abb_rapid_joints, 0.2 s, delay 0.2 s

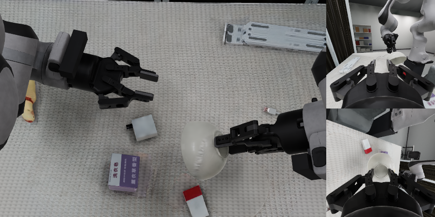R joints -5 -6 -6 -160 63 119 74, 331 -149 145, 0 80 -60, 0 60 80, 46. L joints -14 33 16 -124 -81 81 112, 450 13 157, -21 -98 -7, -98 21 1, 36. Camera 108 -22 859, 38 0 -92, 1 -100 0
T_ROB_R: MoveAbsJ [-5.2,-5.7,-5.8,-160.0,62.7,119.4,74.3], vmax, fine, tool0;
T_ROB_R: g_MoveTo 46.2;
T_ROB_L: MoveAbsJ [-14.0,33.1,16.2,-124.1,-81.1,81.1,112.5], vmax, fine, tool0;
T_ROB_L: g_MoveTo 36.0;

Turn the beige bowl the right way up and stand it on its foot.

T_ROB_R: MoveAbsJ [-10.2,20.7,-7.3,-145.3,72.8,91.6,57.9], vmax, fine, tool0;
T_ROB_R: g_MoveTo 6.4;
T_ROB_L: MoveAbsJ [-14.1,32.8,16.3,-124.7,-80.7,81.9,112.4], vmax, fine, tool0;
